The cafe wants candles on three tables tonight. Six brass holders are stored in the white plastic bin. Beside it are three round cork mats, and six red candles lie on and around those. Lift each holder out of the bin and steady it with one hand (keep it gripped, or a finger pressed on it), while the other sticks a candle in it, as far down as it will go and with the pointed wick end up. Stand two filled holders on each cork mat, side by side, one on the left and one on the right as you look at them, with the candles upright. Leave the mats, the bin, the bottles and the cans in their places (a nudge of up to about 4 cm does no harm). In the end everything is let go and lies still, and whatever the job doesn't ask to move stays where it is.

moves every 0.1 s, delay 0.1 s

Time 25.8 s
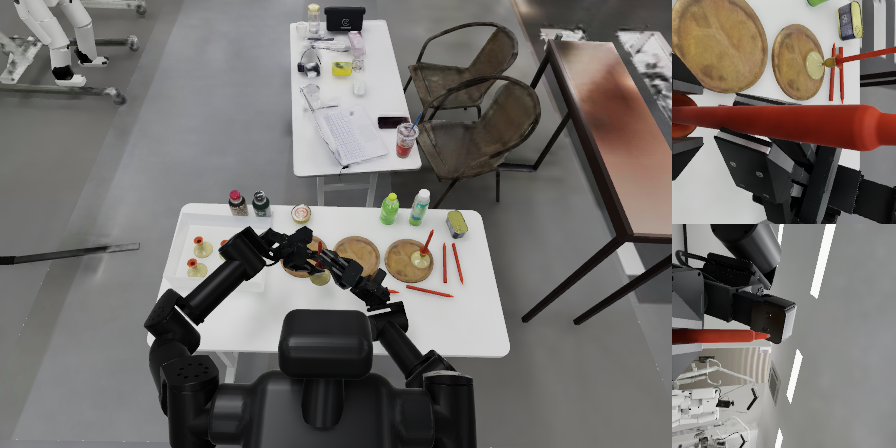C557 R494771400423457548553500585012e562766306 L495792401577564498498499400033e408744330

R499510500
R499505500
hold
hold
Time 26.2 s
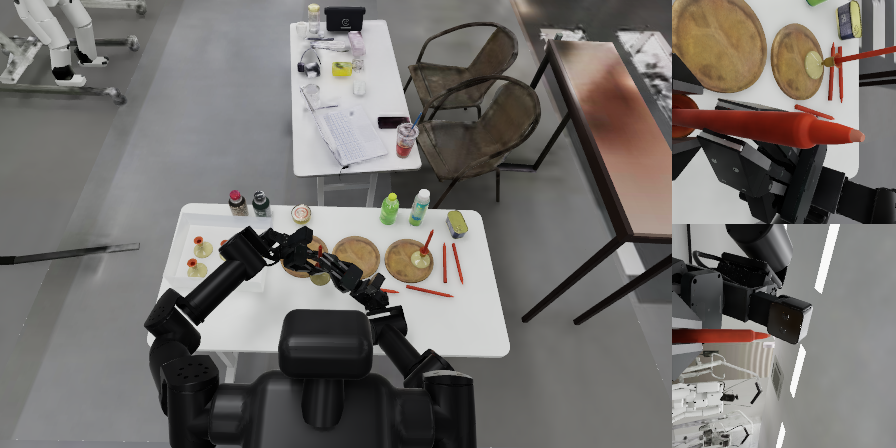C557 R494773400424457548553500585011e561766307 L495792401577564498498499400033e408744330

hold
R499500500500500500520
R499500500500500500520
R500500500500500500516
R500500500500500500505
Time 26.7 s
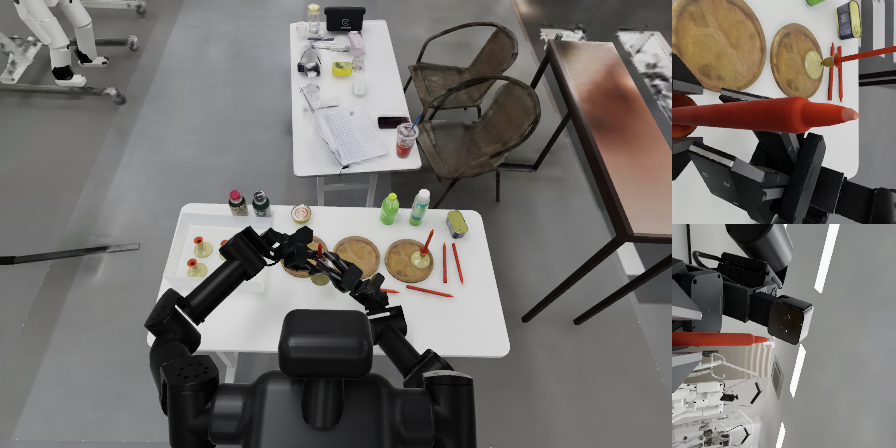C557 R494773400424457548553500584027e561766307 L496792401577564498498499400033e408744330

hold
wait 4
R513501493499500498500 L499511500500497500490
R525502485498500497500 L499523500500493500490
R523525485492500487507 L499538498499489500490
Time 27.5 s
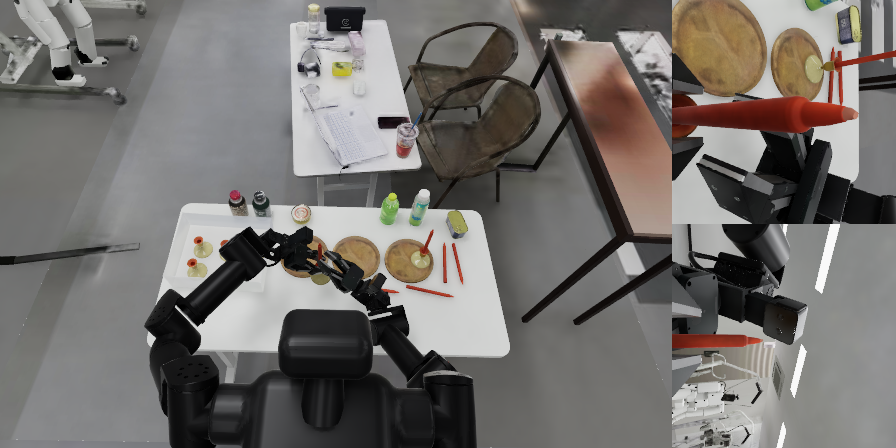C557 R497773399423458549554500584030e565766305 L496794402577564501501500400033e408745329

R512544490487500479507 L500544498499486500490
R507551492486499476511 L500541496499484500490
R504551494486499477507 L500535496498484500490
R502548495486499477509 L501525495498488499490
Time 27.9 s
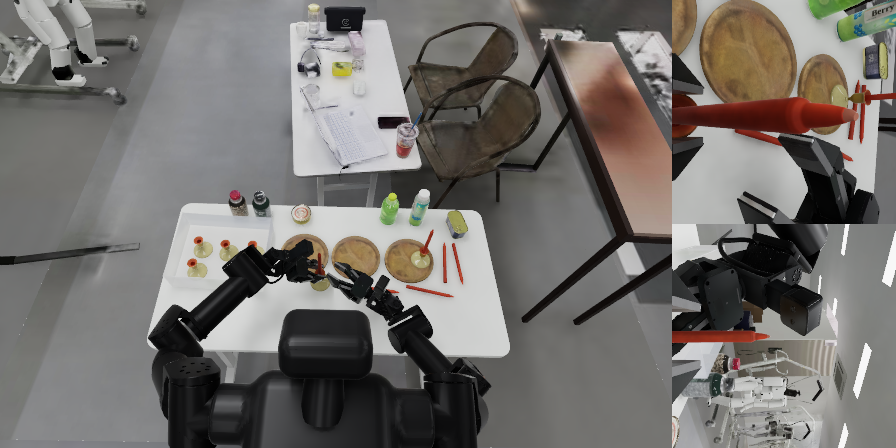C557 R502793396416496554554500584041e584763299 L495810403574564519525501403033e410752322

R503544496486499477506 L502519496499491499490
R503535497488499479500 L502513497499496500490
R502530498490499481500 L502511496
R500515499495499490500 L500506499500500500516
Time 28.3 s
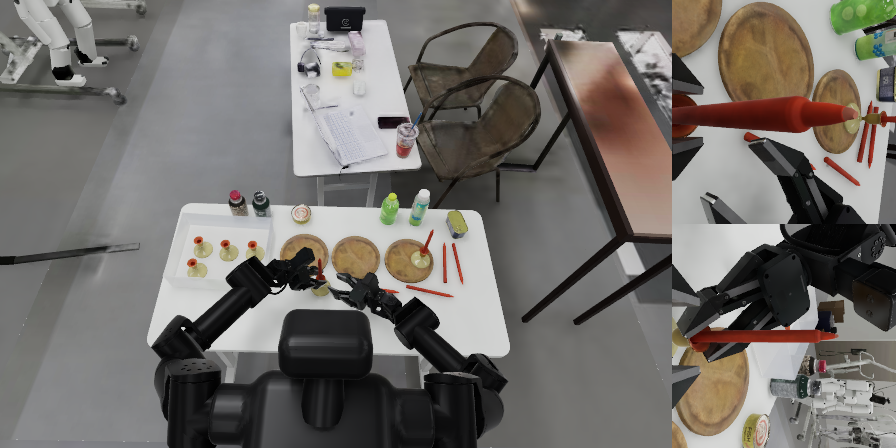C557 R503811394420532551554500584047e591759300 L495816402573564524532500405033e411755319

L500503499500500500516
L500502499500500500513
L500502499
L500502498
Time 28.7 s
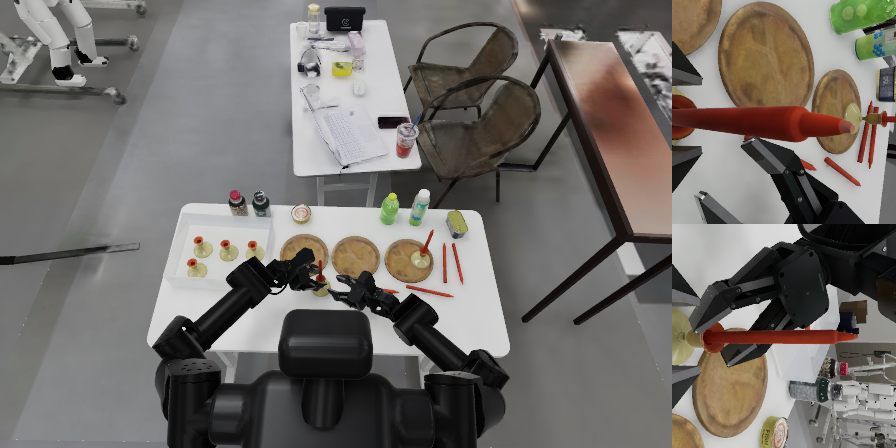C557 R503811394420534550553500585047e592758301 L495816402573564524532500405047e411756319

L500502498
L500502499
hold
hold
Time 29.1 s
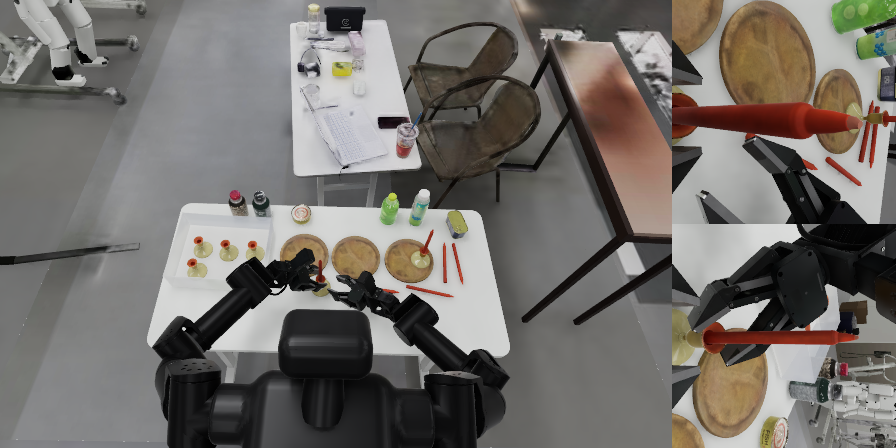C557 R503811394420534550553500585047e591759301 L495817402573564524532500405048e410755318

L485497495
L471494490
R488503507 L462491489
R477506514 L463489488
R472507516 L466486489
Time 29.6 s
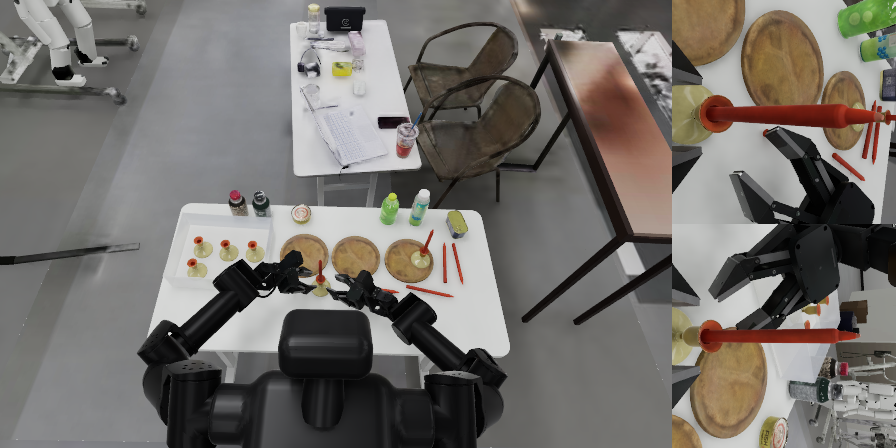C557 R499812397420534550553500585047e588759303 L484813398573564524531500405048e402753314

R476507515 L467485489
R480506512 L480490494
R482505510 L492497498
R490503505500500500474
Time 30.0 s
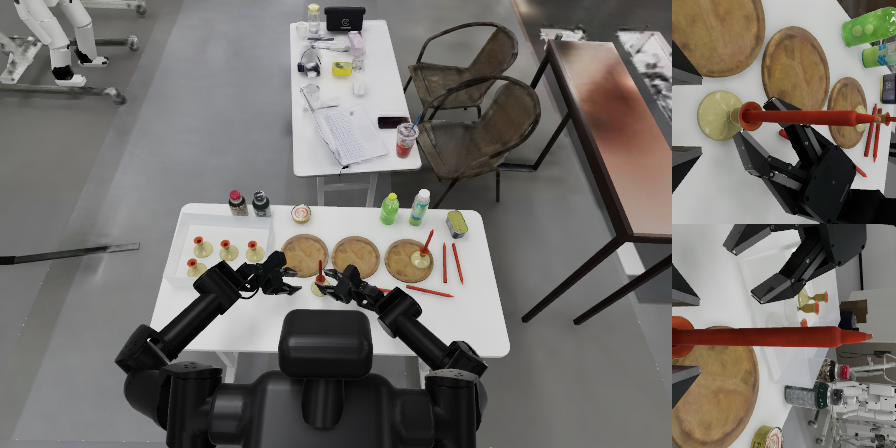C557 R491815402421534550553500585047e580761308 L475809395573564524532500405048e394750310

R496501502500500500474
R500501500500500500481
R500502500500500499487
R500502500500500499487
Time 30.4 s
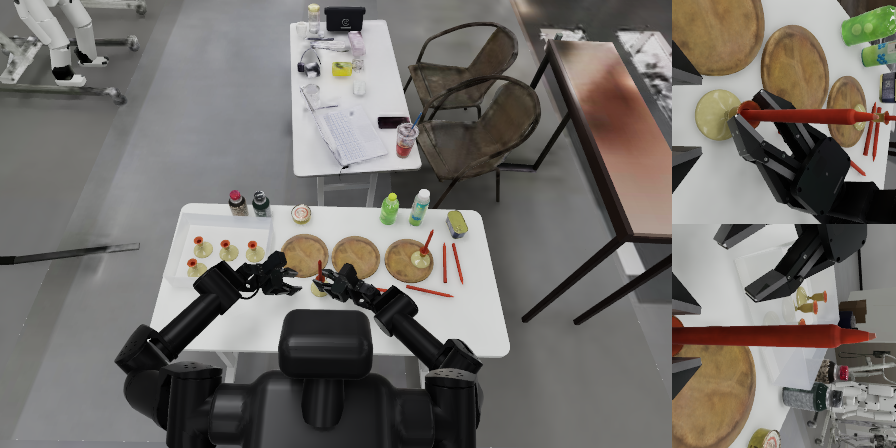C557 R490815402420534550553500585034e578761309 L475809395573564524532500405048e394750310

R500501500500500500487
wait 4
R502490500500505500490 L483494502500495500500
R503478501500509500490 L467488505500489500500
R518473507500514501490 L447484509500484501500
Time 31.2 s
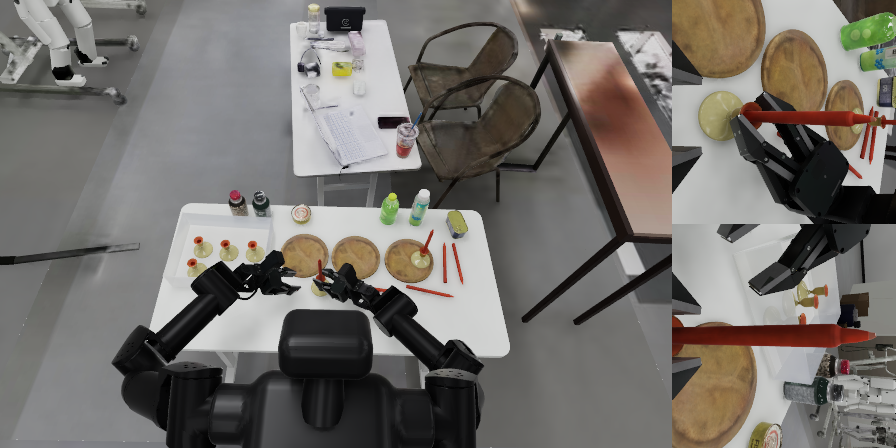C557 R491812403424535556559499581034e580761307 L470807396571564529539500408048e391748307

R534476514500519501490 L439481508500481501500
R552488520500521500490 L432482509500479501505
R558493522500520501490 L432485508500480501505
R564497525500521500490 L430490508499480501505
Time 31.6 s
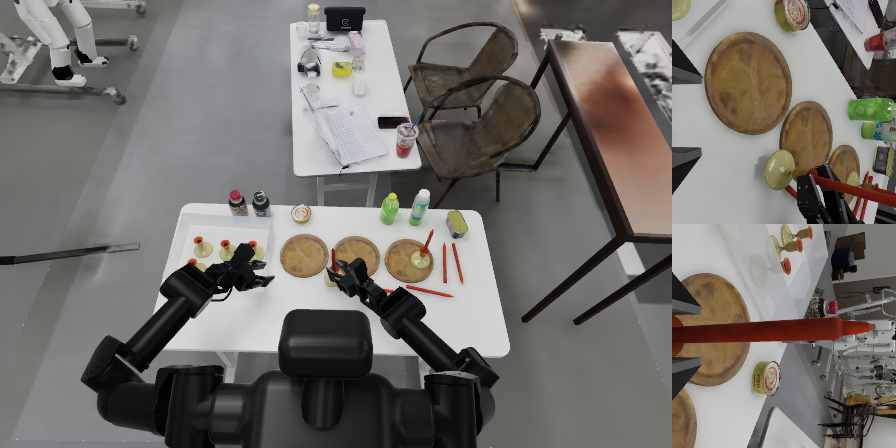C557 R506806410440534572577499564034e586761302 L448799400562563546560499420050e382742299

R563496525501521500490e505502486 L430492507499480501500
R562496525500521501490e501503488 L429497508500479501500
R562497525500522501490 L428501508500479501500
R562497525500521500490 L429506507499480501500
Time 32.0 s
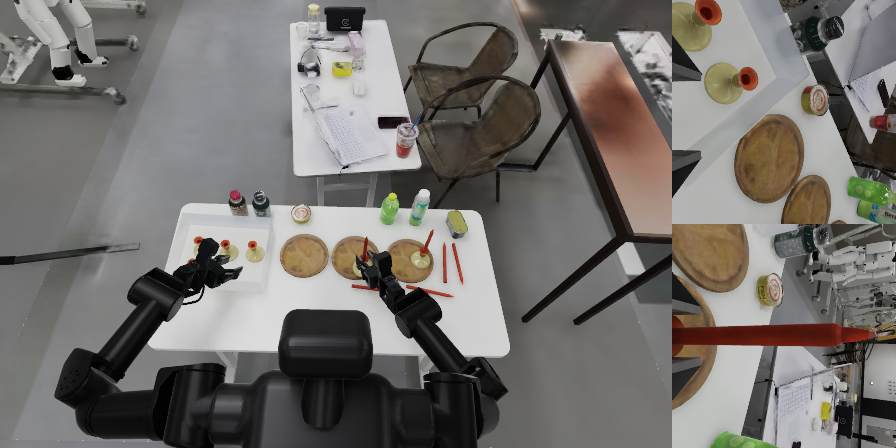C557 R532805420465534587593499538034e589761298 L421796405547563562580499441053e376735292

R562497525500521501490 L429507508499480501500
R557497523501521501490 L433510508499479501500
R550497521501521501490 L437511507500479501500e505511495
R534503516501521501490 L451510505500483500500e506512498
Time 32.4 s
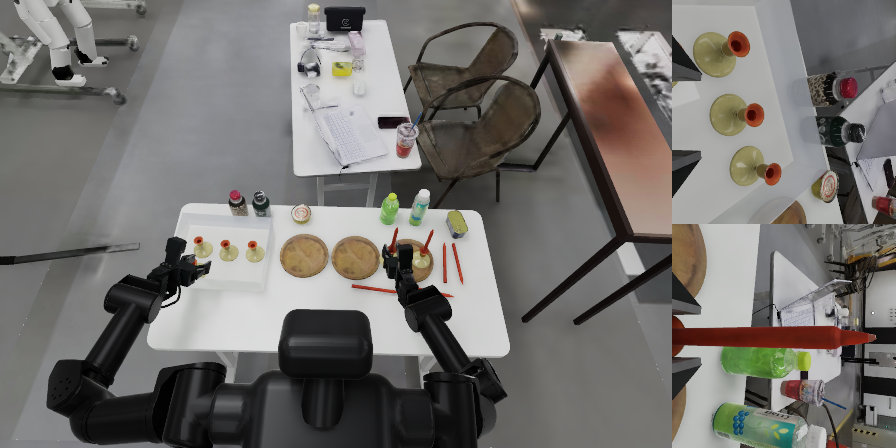C557 R558805430496535594600499504034e586762299 L391799409524564573595500469053e375735288

R523510512501521501490 L461508504499487499500
R508514505500516501490 L479504503500493500500
R503513503500512501490 L491499503
R500508503501506500490 L498499501
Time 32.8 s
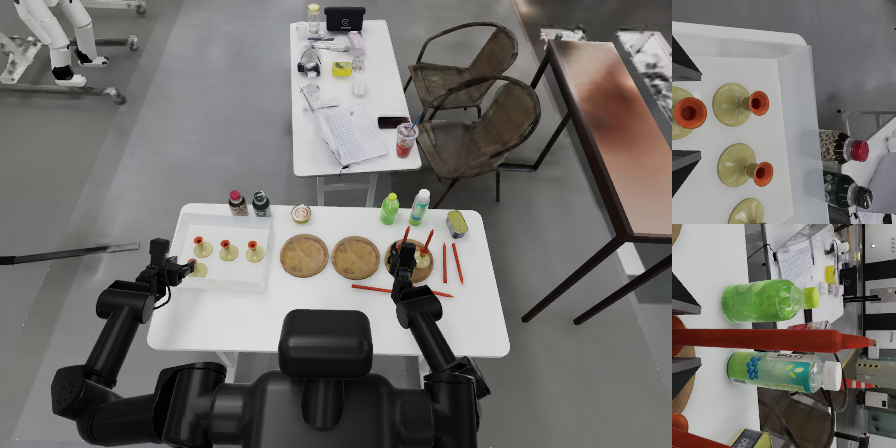C557 R565810432517535592598499482034e579765301 L381801410515564575598500480053e376737288

R499506502
R501502502
hold
hold
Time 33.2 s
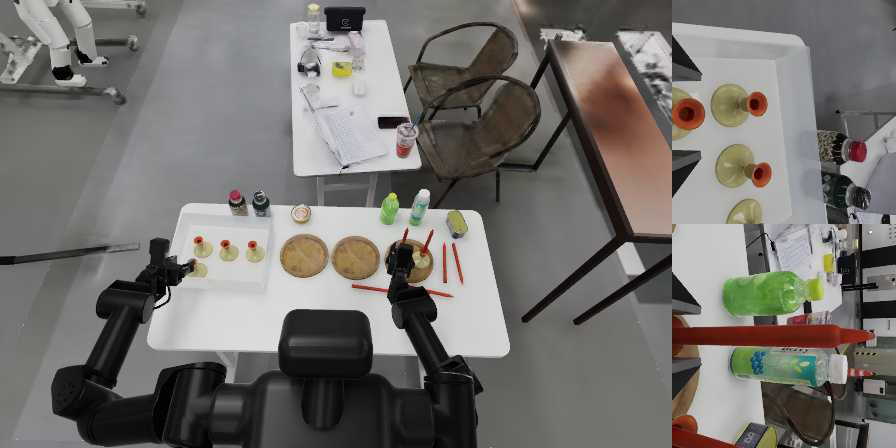C557 R565812433520534592598499479034e575765302 L381801410515564575598500480053e376737288

hold
hold
R500500500500500500516
R500500500500500500516
R500500500500500500514
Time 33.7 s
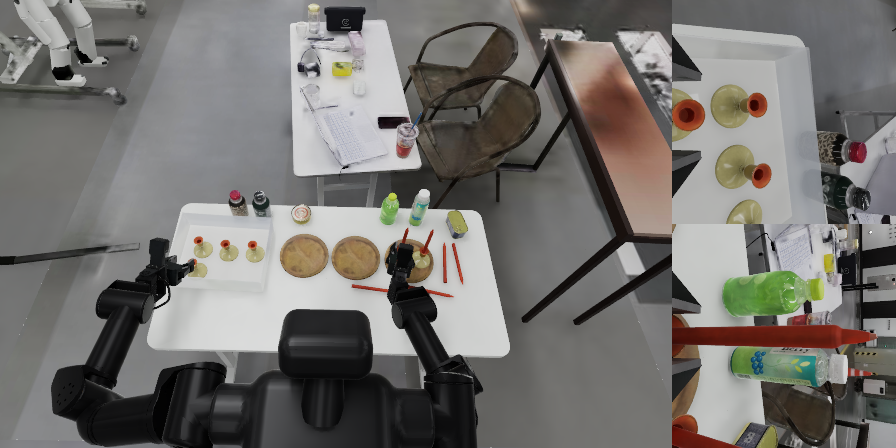C557 R565812433520534592598499479045e575765303 L381801410515564575598500480053e376737288

hold
hold
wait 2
R497496486
R494493471
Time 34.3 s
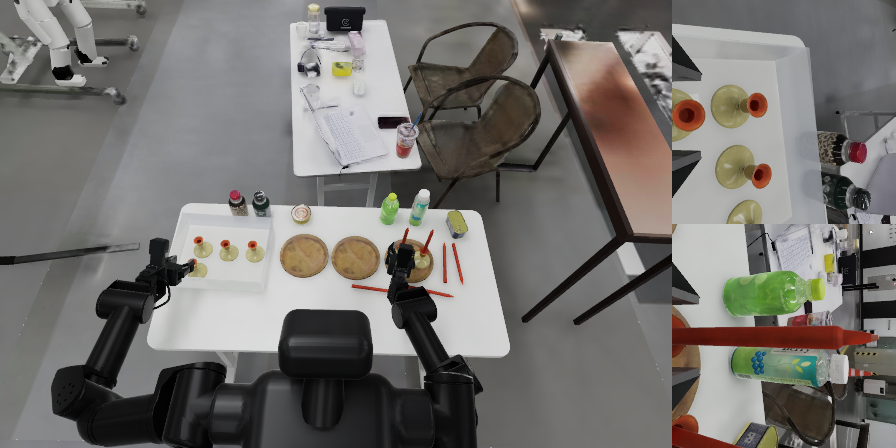C557 R565812432521534592598499478049e576765301 L381801410515564575598500481053e376737288

R501497464495506508500
R509500465490513515500
R516497476489516518500
R519499484489517519500
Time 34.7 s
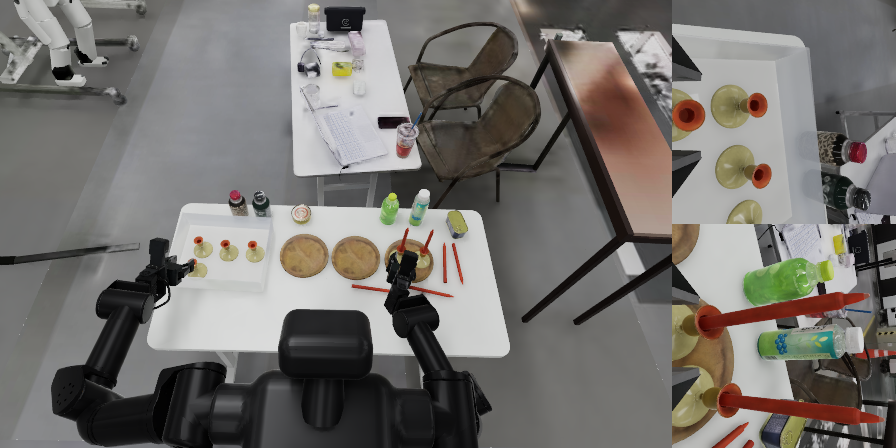C557 R566811420526545585594510466049e578767292 L381801410515564575598500481053e376737288

R521498487489518519494
R521499487488519519494
R522499488488519519494
R521498490489518519500e498498510
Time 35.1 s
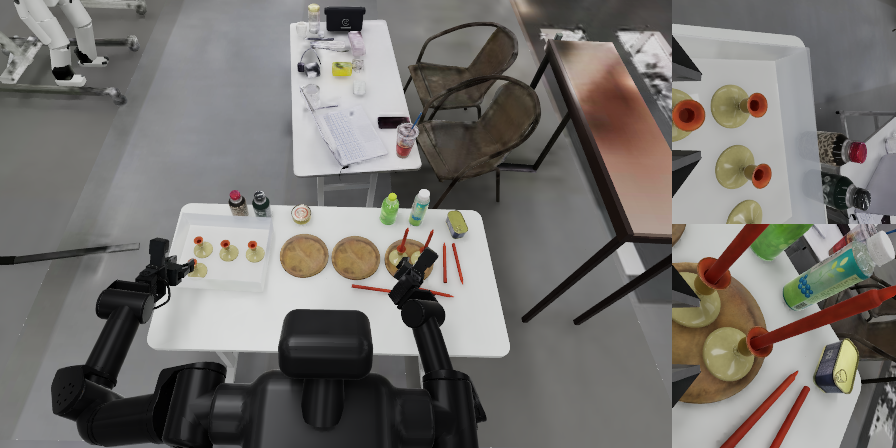C557 R574812412530570565574526437044e575768292 L381801410515564575598500481053e376737288

R522496491489519519500e502497512
R524497490489519518500
R523497490489519519495
R521499489489519520495
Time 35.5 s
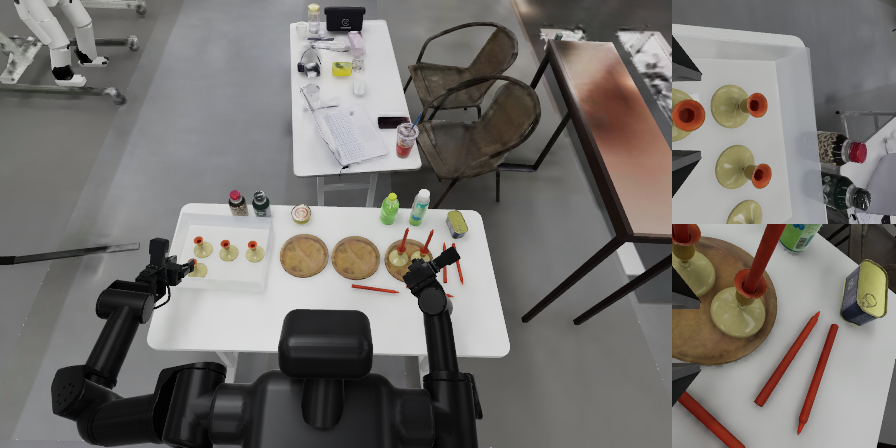C557 R582812407522587544546530416041e574767297 L381801410515564575598500481053e376737288

R521498490489519519494e507493516
R521498490488519519500e512491516
R523498490488518518500
R521498491489518519500
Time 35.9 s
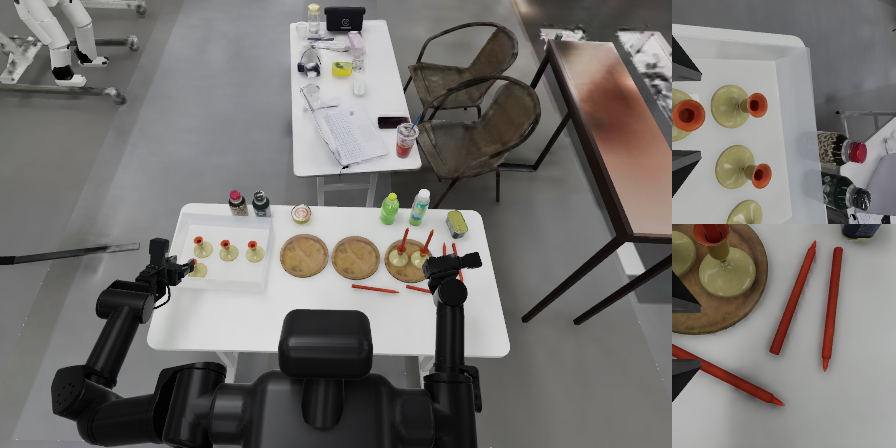C557 R590812401505597523514522404036e579764302 L381801410515564575598500481053e376737288

R519498491488519519500
R522498490487518517500e559468508
R527500486487515513500
R523500487489514514500
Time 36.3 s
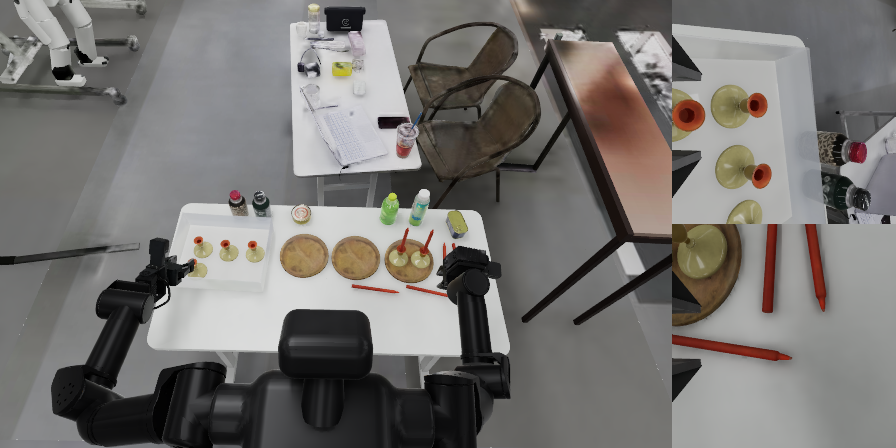C557 R595812398483598510487508401036e591757306 L381801410515564575598500481053e376737288

R516499493494509507500
R509499498499503500500
hold
hold
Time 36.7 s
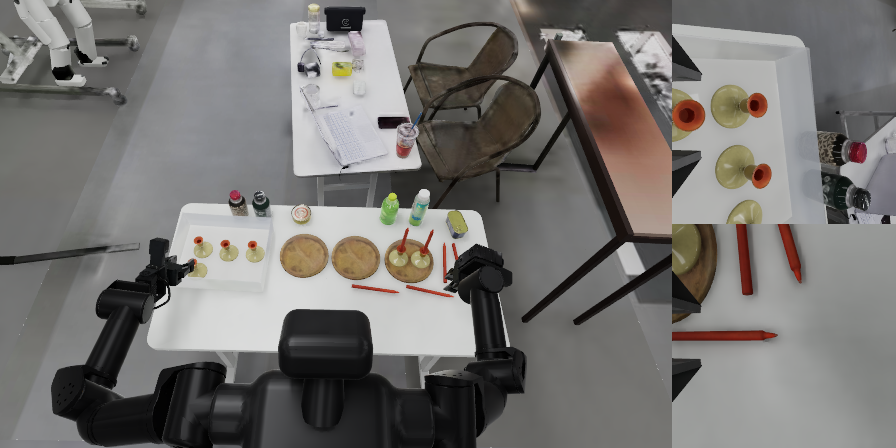C557 R600812395475597506477500403036e597752307 L381801410515564575598500481053e377737288

hold
hold
R496517502500500500494 L502510509
R492535503500500500494 L504520517
R489539502498500501491 L507522520500501499493
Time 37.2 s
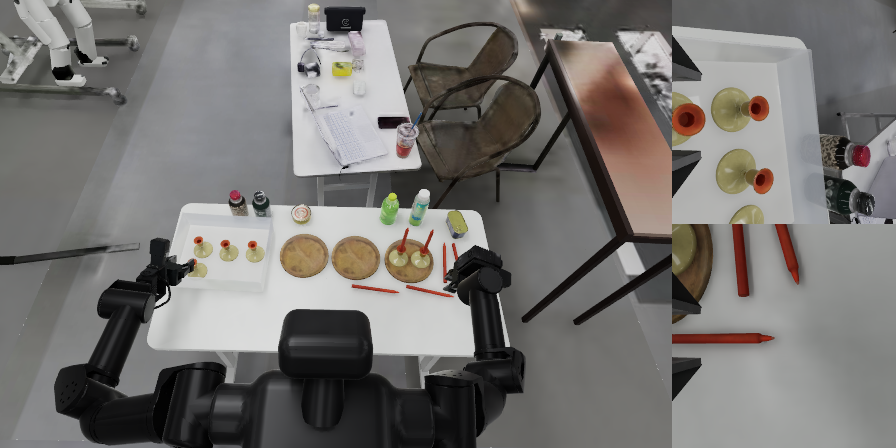C557 R599819396475597506477500403032e596752308 L380806413514565575598501481053e379740291

R490533502499500501494e494498511 L506518519500501499493
R493524503e498496509 L504516513500500499495
R496519501 L503515508
R498513502 L502513503
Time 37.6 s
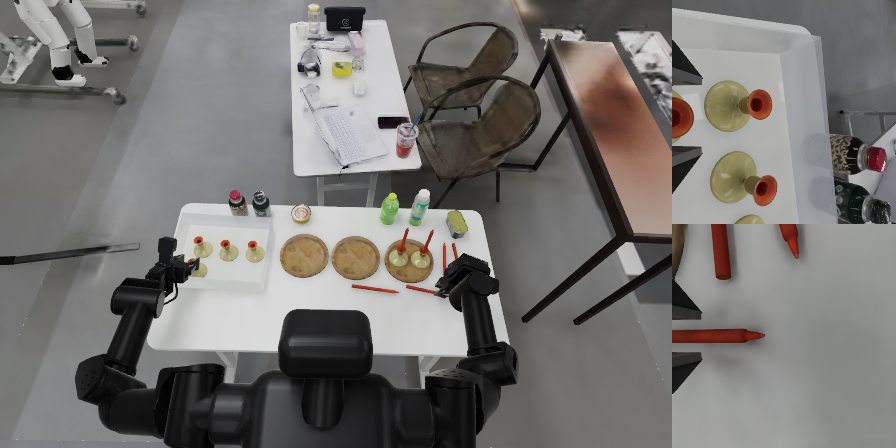C557 R596829396475597506476500403026e593753311 L382812417515565575598500480048e383744296

R496510502 L502511501
R497505501500500500474 L501505501500500500472
R498501501500500500474 L501501501500500500472
R500500501500500500485 L501499501501500500481
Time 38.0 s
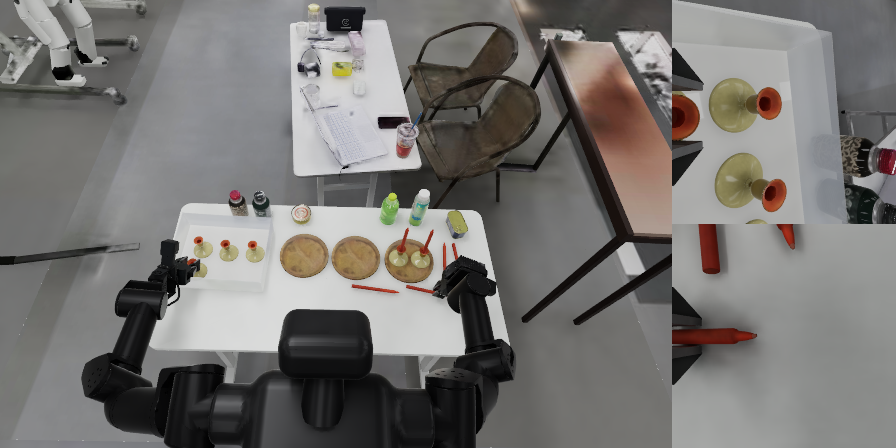C557 R595833397475597505476499403012e592752312 L382816418515564575598500480033e385746298

R500500501500500500489 L501499501501500500488
R499500501500500500489 L501500500500500500488
R499500501500500500489 L500500500500500500488
hold
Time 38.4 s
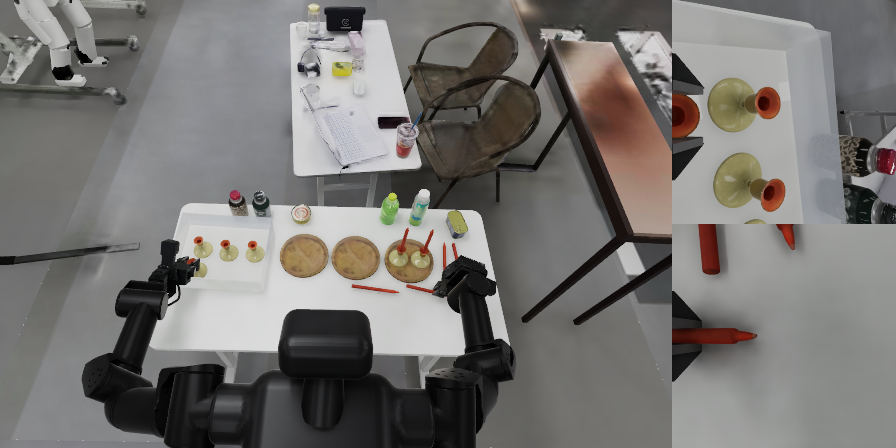C557 R595833397475597505476499403012e593752312 L382816418515564575598500481033e384745297

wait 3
R499483500501494501490 L500479501
R498467499503487503490 L500458500
R492464498506480505490 L498438502501502501490
R485470493506476506490 L498433500500504501490
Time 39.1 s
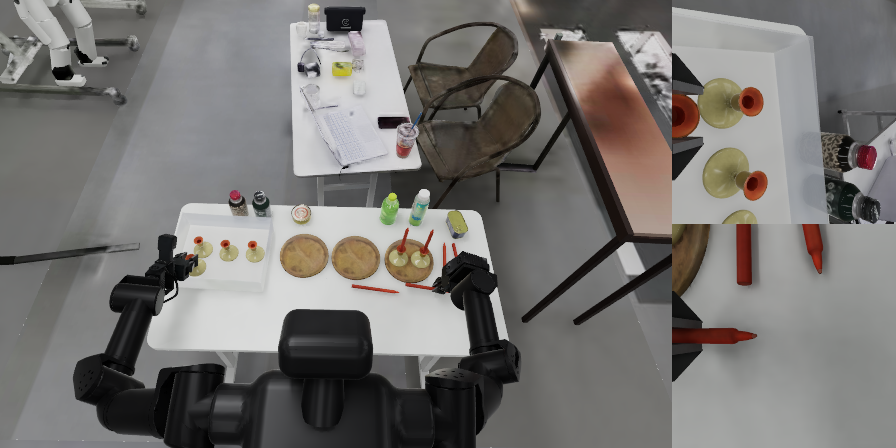C557 R592823397469595505494503400012e596751311 L383802418516565575598499480033e380741296

R480480491507474506490 L515442499501504501490
R480485492508474506490e516487500 L532453497501504501490
R479489492508475507490e514485504 L554478491500505500490
R482488492509475506490 L563491491500505500490
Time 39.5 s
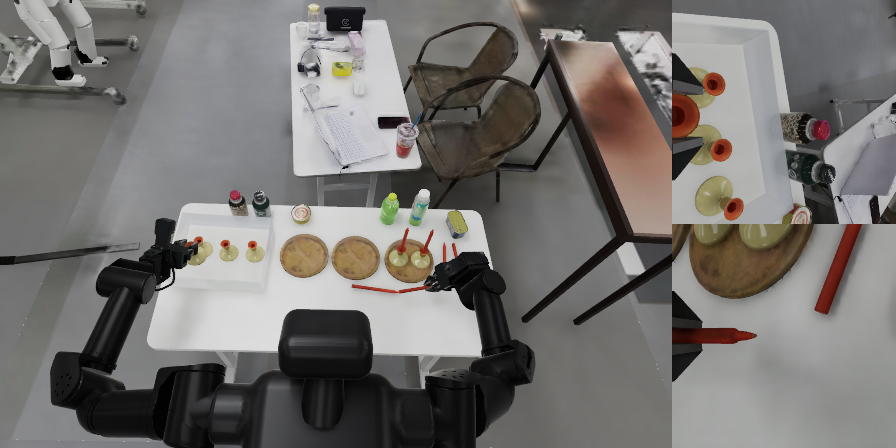C557 R582815394458591502530516406012e600747310 L394783417519564574597501475033e376735294

R480487493510476507490 L570500489500505499490
R479487494511476508490 L571500490500505499490
R478487495512476508490 L571500491500506499490
R477486496513477508490 L572501492500506499490
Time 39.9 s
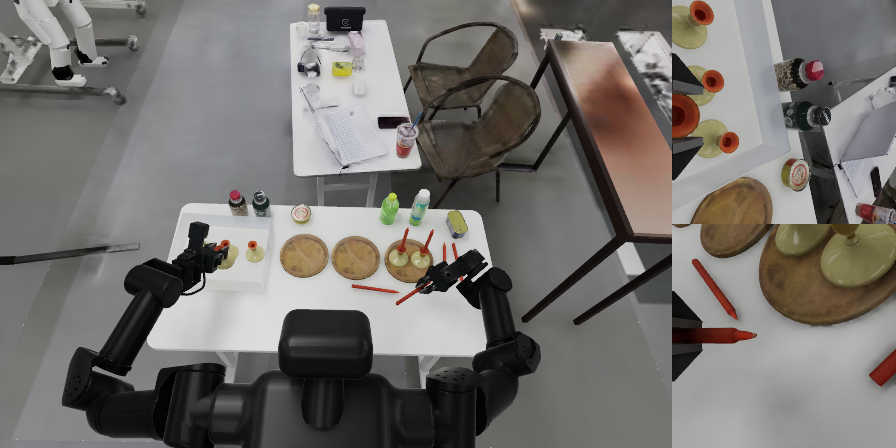C557 R574811391450586500556532423012e601744314 L417784412522565573595500470033e380740294

R477486497513477508490 L571503492501505499490e526528512
R477486498513478508490 L572505491501505499490
R476485501515478509490e488478531 L572509491500505498490
R476484501515479509490e499470525 L571511492500505499490
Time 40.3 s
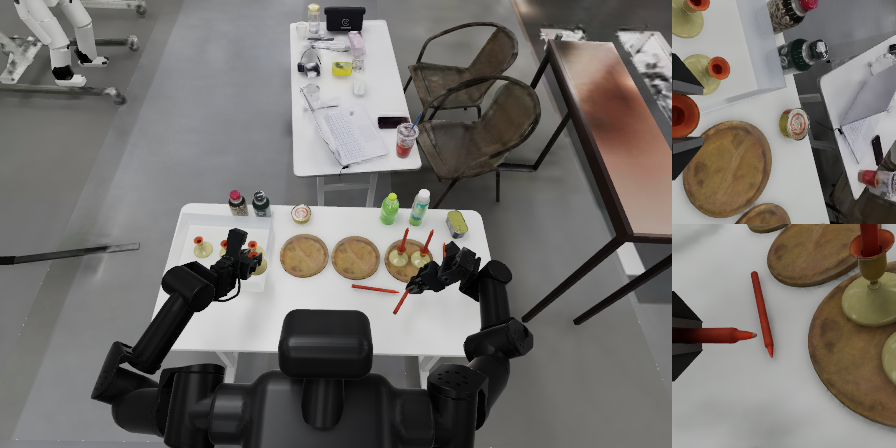C557 R562806389439579498572555457012e597739324 L448788408527565571593500464033e391751299

R477481501516478509490 L569514492500505499490
R477482499518475509490e512477507 L570516491500505499490
R475481498521473510490e513482501 L568520490500505499490
R472479498523471512490e515485497 L568522490500505499490
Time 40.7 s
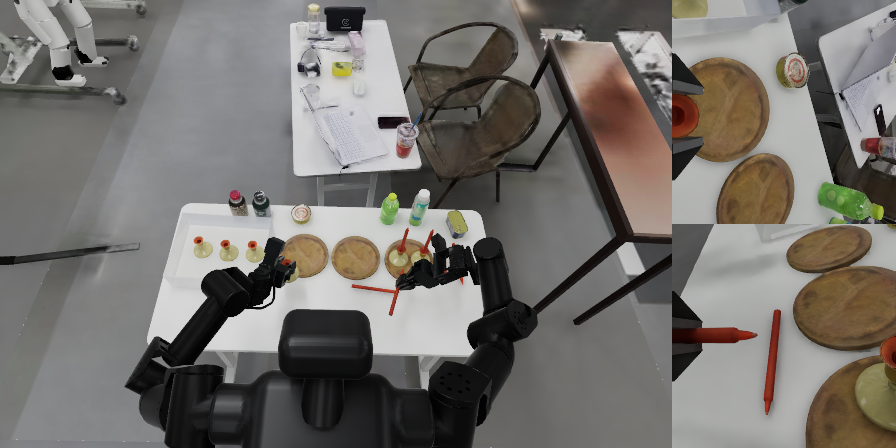C557 R555802389432574498573566481012e597732328 L470794405531565570591500459033e403759303

R470479500526470512490e516487495 L567524490500505499490
R468479499527470513490e515489494 L567523490499505499490
R467480498526471513490e512492494 L560522491499505499490
R470483497524475511490 L553520493500505499490
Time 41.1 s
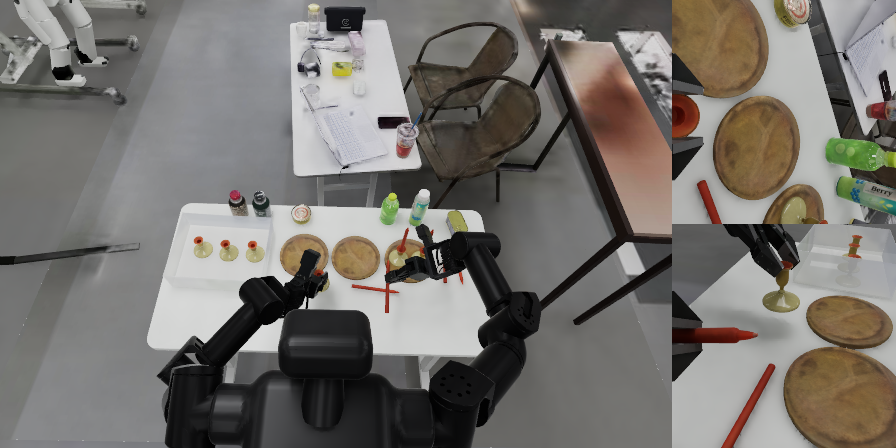C557 R545795391423563496561575525012e602728327 L496803401536565568589500454033e417765306

R475487501521481509490 L535522495500504500490
R478488504520484510490 L522524496499504500490
R477489504521484510490 L508521498499503500490
R477490504521485510490 L503517499
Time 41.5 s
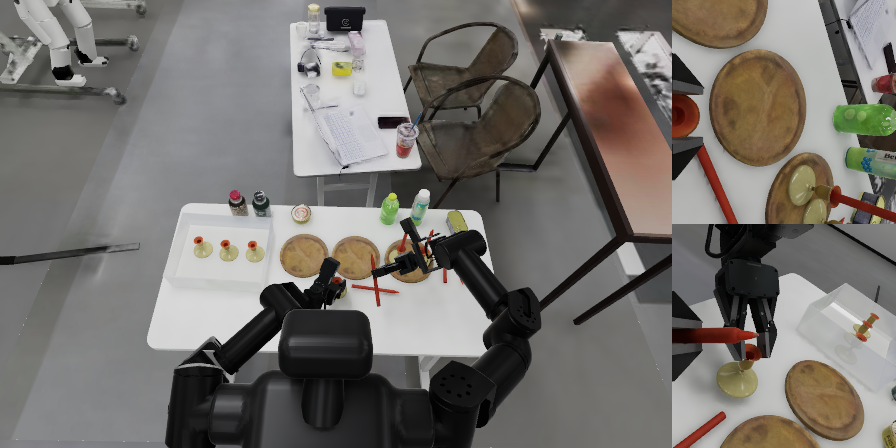C557 R534787394415552492534566567012e603729326 L509813399540565565586499448033e425766308

R477490504521486511490 L501513500
R476490505521487511490 L500511500
R477491505521488511490 L501506499e496497504
R476490506522488512490 L500503499e495497505
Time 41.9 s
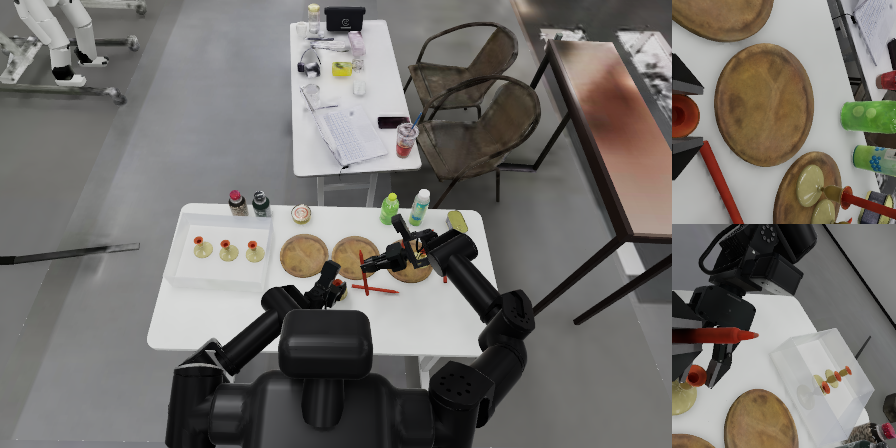C557 R525783396410543490513546588012e600732326 L509816399540564565586499448033e425766308

R475492506522489512490 L499503499
R473494506522490512490 L499503499
R472504500522492511490 L499503499
R473514496521493511490 L499503499
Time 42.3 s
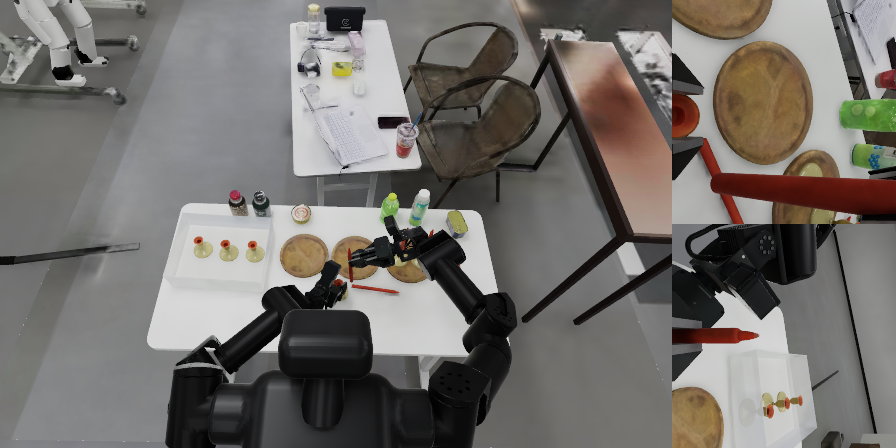C557 R513779399405530488490510599012e591738328 L510816399541564565585499448033e424766309

R479520492511496507490e473522498 L499502499
R484520493 L499502499
R492510496 L499502499
R498504499 L499502499e496498503
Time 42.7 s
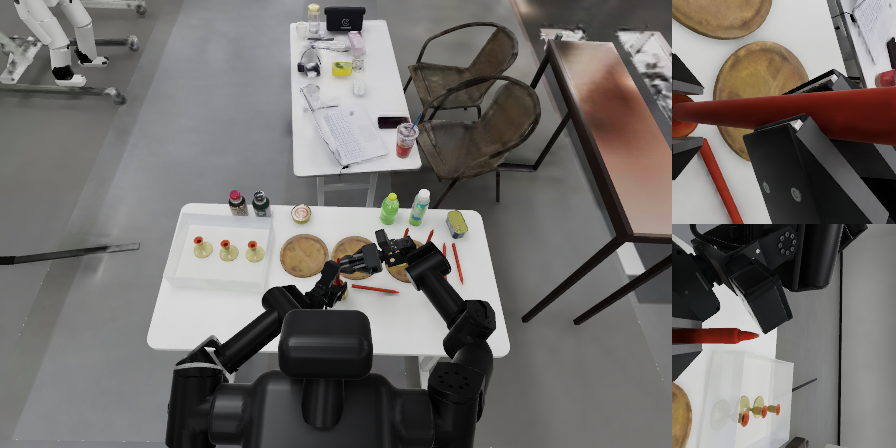C557 R507785396404526487486499599012e584744328 L510816399541564565585499448033e424766309

L499502499e496498503
L499502499
L499502500
hold
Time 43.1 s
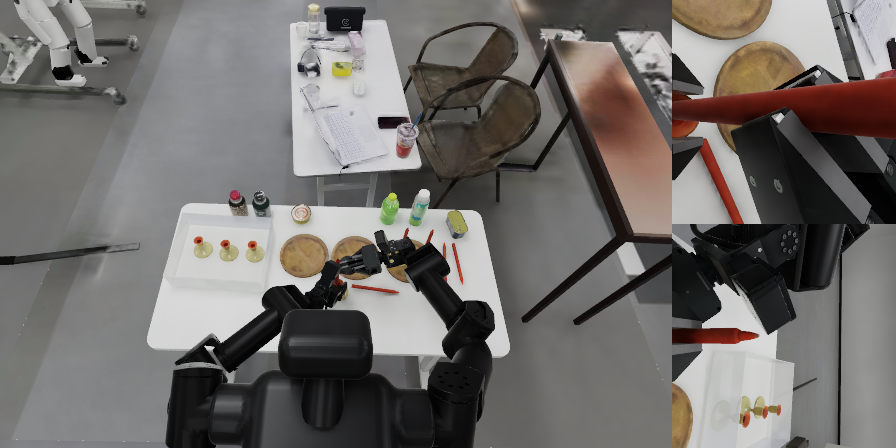C557 R507786396404526487487499599012e583745328 L510816399541564565585499448033e424765310

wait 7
R503502501
R506505502
R505507501
R502507501
R500508500
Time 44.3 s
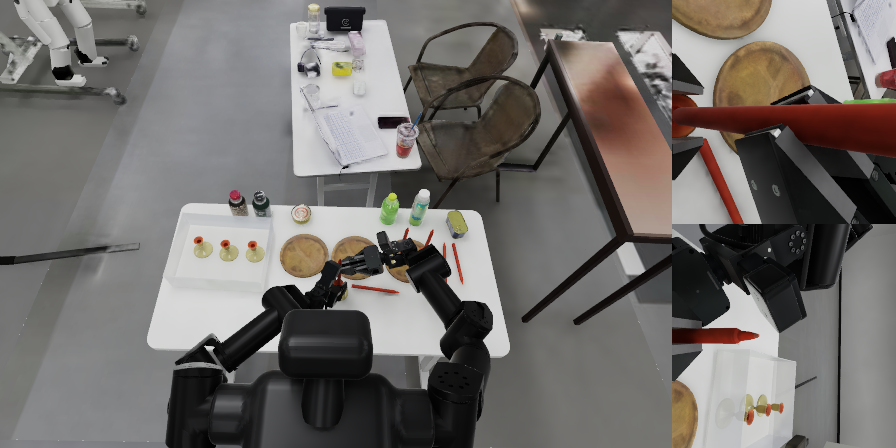C557 R508788397404526488487499599012e582745328 L510816399541564565585499448033e424765310

R500509500
R500509500499503500490
R500508500499507500490
R501509498500509499490
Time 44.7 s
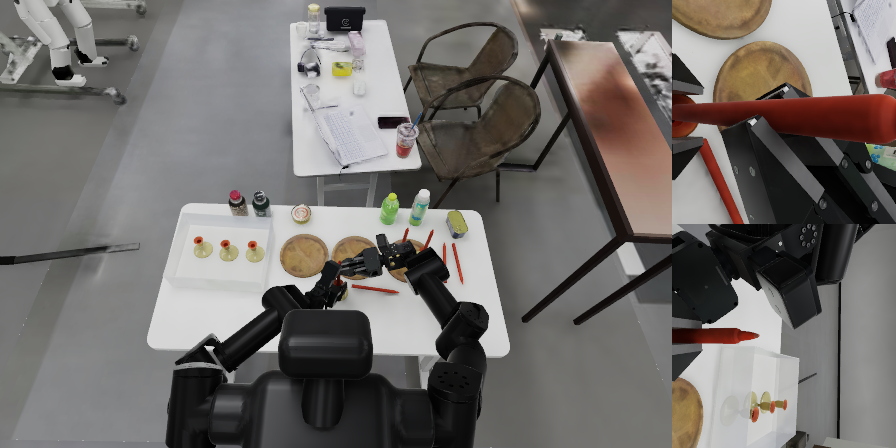C557 R508791397404525492492499600012e581747327 L510816399541564565585499448033e424765310

R502511498500509499490
R502513497499508499490 L500501498
R502516497498507498490 L500501498
R504518496498504498490 L500502498
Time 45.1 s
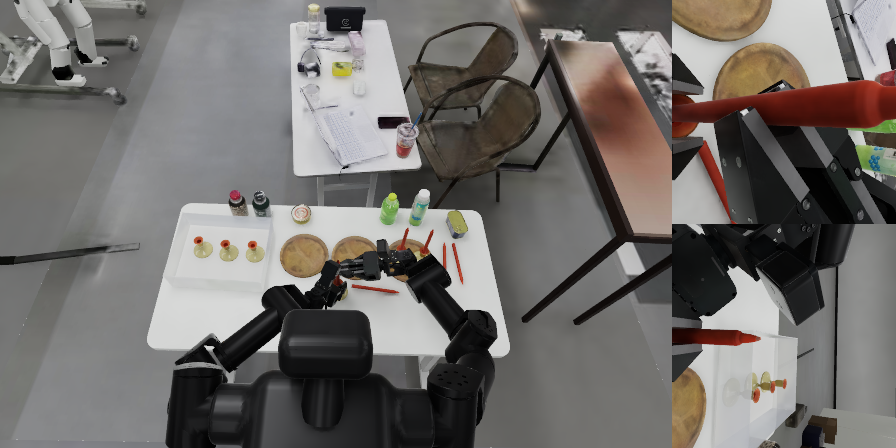C557 R507794398403525504503499600012e585748323 L509816400540564565586499448033e424765310

R503513498 L500501498
R501507500 L500501498
R500503499 L500501498
R501503499 L500501498
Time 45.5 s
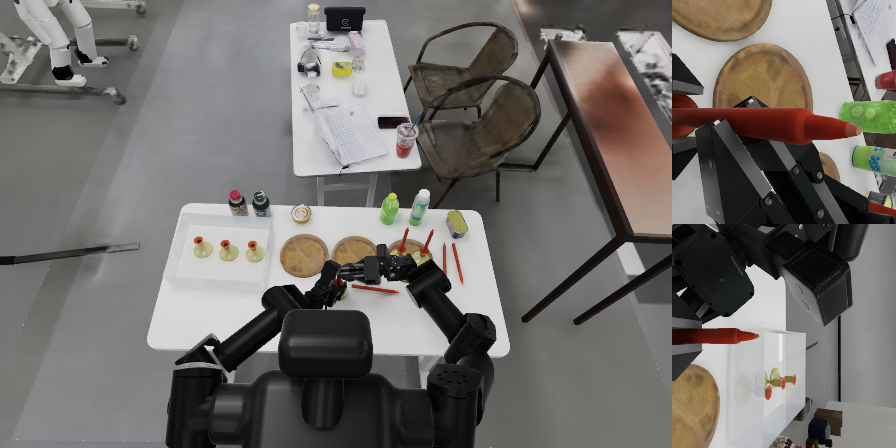C557 R508797397403525504504499600012e585750322 L509816400540564565586499448033e424765310

R501503499 L501501498
R501502499 L501501498
R501503499 L501501498
R500502499 L501501498
R500502499 L501501498
R500502499 L501501498
R501502499 L501501498
R501502499 L501501498
L501501498
L501501498
L501501498
L501501498
L501501498
R500502500499500500536 L501501498500501500517
R500502500499500500536 L501501498500501500517
R500499500500500500530 L501499501501500500513
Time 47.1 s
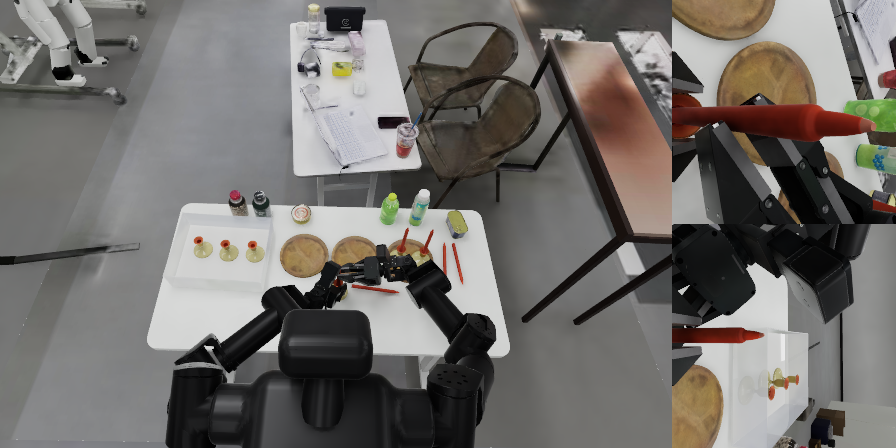C557 R509799397404527504505500600036e585750322 L509818398540565564585499448045e423765310

R498494501501499501511 L502495503
R499496502 L501496502
R500497502 L501496502
R499497502 L501497502
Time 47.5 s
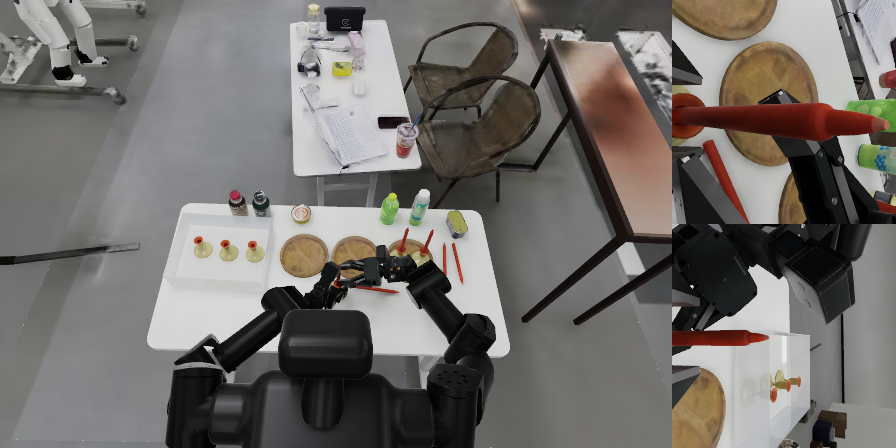C557 R508798397404526504504500600046e585750322 L509818399540565565585499448048e423765310

R500497501 L501498501
R499510502500506499500 L492496488
R497522502500512497500 L485493475
R497531496498513496500 L479493467
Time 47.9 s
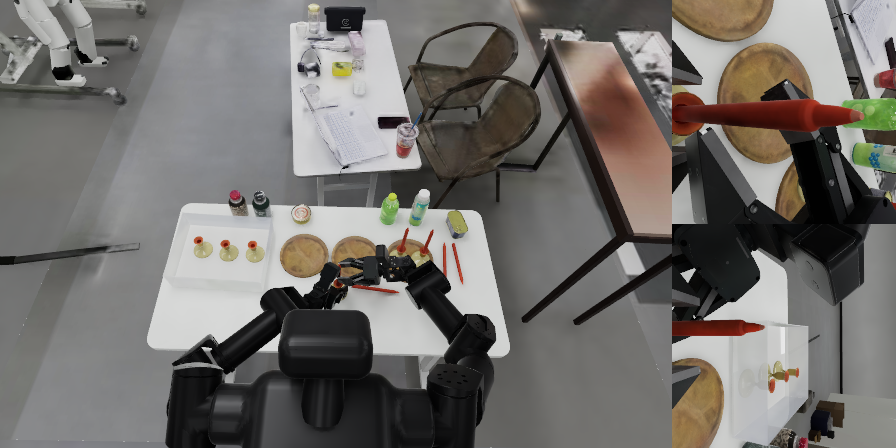C557 R508799399404527510510499599046e585750321 L508815396540564566585500448048e421765308

R497530494498512496500 L479491466
R497528495498512496500 L480489468
R498526496498512497500 L481488470
R498523495498510498500 L489493482
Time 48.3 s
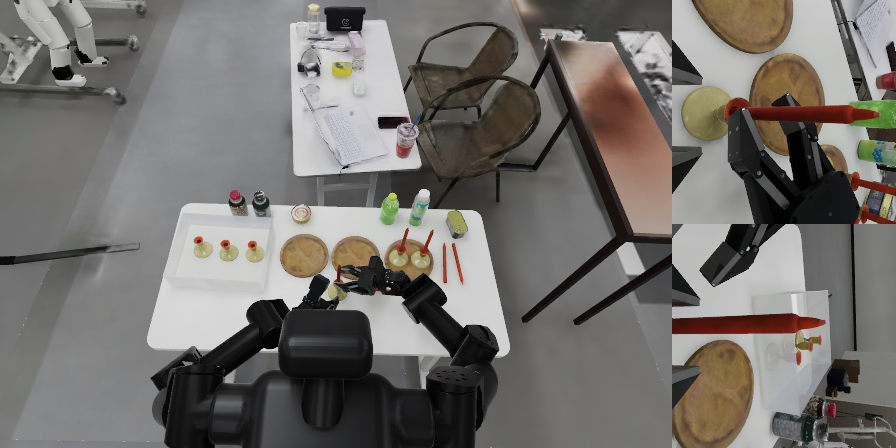C557 R507810399409532528530499596046e587753315 L500811384540564565585500448048e411764300

R498522495499507498500 L495499494
R498513496499503498474 L499501499
R498506496499501499474
R499502498500500500482
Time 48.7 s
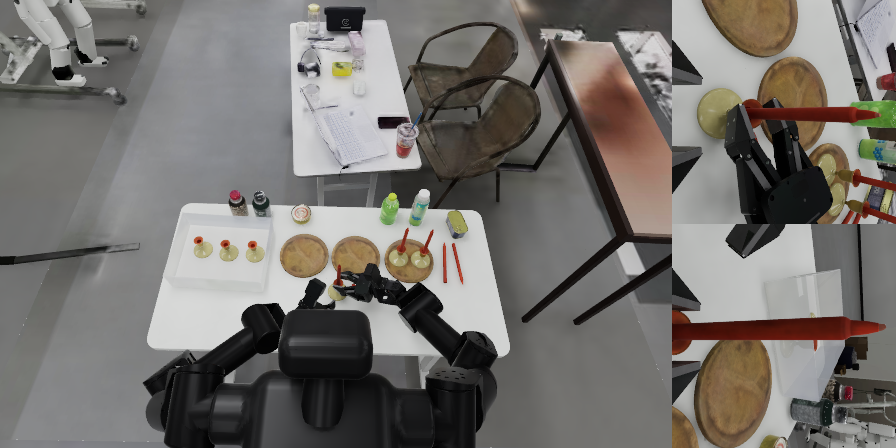C557 R506815399413534536538499592034e587756313 L498810381540564565585500448048e408764297

R500503498500500500488
R500503498499500500488
R500502498499499500488
R500502498
